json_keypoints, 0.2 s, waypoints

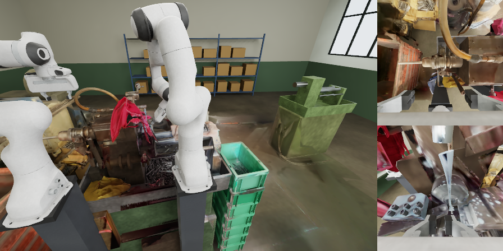R 369 -143 106, -14 71 -69, 98 1 -19, 12. L 326 307 320, -1 0 -100, 0 -100 0, 78. Camera -572 -175 570, 86 -19 -47, -22 -98 0
{"right": {"points": [386.2, -228.8, 189.0, 353.4, -143.4, 109.6, 385.3, -143.1, 103.4]}, "left": {"points": [327.1, 307.3, 440.0, 326.2, 258.3, 320.0, 326.5, 356.3, 320.0]}}

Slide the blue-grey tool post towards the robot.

{"right": {"points": [376.5, -203.0, 185.9, 342.2, -118.6, 106.0, 375.4, -118.2, 99.3]}}
